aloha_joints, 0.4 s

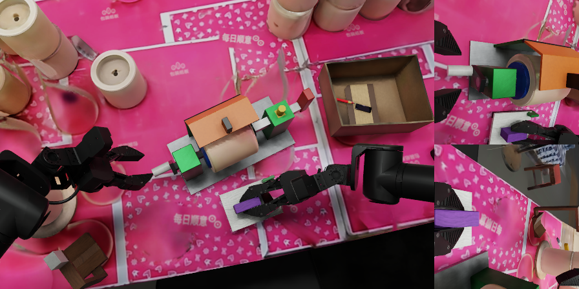R joints -49 -65 102 -103 -31 -17 29, 267 -68 68, -7 83 -55, 99 10 3, 24. L joints -67 69 -80 -111 45 37 -45, 412 164 168, 5 -58 -82, -97 -21 9, 50. Camera 213 28 1021, 24 -6 -97, -25 -97 0
[-1.176, 1.197, -1.389, -1.935, 0.781, 0.639, -0.785, 0.46, -0.863, -1.128, 1.774, -1.791, -0.549, -0.295, 0.513, 0.22]

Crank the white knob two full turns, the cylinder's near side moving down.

[-1.176, 1.197, -1.389, -1.935, 0.781, 0.639, -0.785, 0.46, -0.850, -1.104, 1.779, -1.757, -0.554, -0.307, 0.524, 0.00]
